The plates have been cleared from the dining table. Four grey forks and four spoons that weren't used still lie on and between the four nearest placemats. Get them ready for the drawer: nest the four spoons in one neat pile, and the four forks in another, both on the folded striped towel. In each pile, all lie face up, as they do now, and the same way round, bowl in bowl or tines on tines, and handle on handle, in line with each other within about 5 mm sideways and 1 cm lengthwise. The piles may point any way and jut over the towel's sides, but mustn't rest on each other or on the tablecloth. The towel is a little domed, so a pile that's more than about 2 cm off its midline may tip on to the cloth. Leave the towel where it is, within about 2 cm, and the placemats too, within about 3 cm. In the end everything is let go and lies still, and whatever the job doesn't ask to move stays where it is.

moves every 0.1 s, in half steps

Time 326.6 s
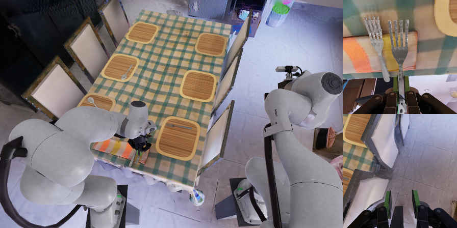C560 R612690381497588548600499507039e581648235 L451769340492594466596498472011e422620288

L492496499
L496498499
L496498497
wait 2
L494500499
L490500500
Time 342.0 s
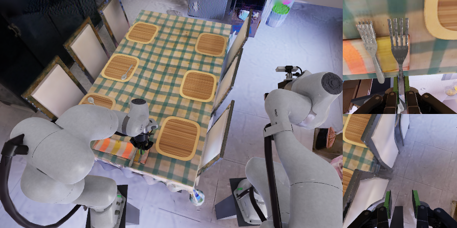C560 R612690381497588548600499507039e581648235 L455768341496593464597495474011e422620290

L463494492507504509490
L463494492507504509490
L463494492507504509490
L463494490506504511490
L463494490506504511490
L467494492507502509490
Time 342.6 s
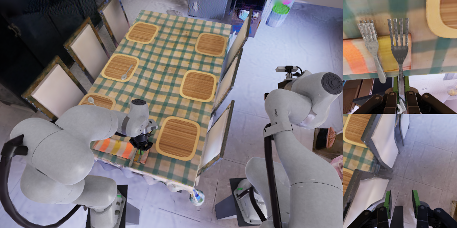C560 R612690381497588548600499507039e581648235 L454768341494593465596496473011e422620290

L470492495507502509490
L472492495505500507490
L472492495505500507490
L472492495505500507490
L472494495505500507490
L474492496505500507490
L474492496505500507490
L474492496505500507490
L474492496505500507490
L474492496505500507490
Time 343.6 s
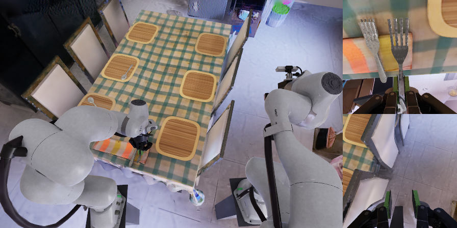C560 R612690381497588548600499507039e581648235 L453768340494594465596496473011e422620288

L474494496505500507490
L480494499503500507490
L488496500
L494498501
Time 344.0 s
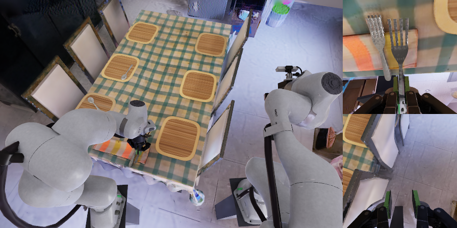C560 R612690381497588548600499507039e581648235 L451767340492594467596498472011e422620286

hold
L494502499
L492502499
L484506497
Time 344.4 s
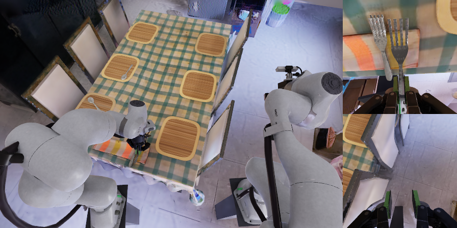C560 R612690381497588548600499507039e581648235 L450767340491594467596499472011e422620286

L478508498
L468512499
L460518499
L459528501
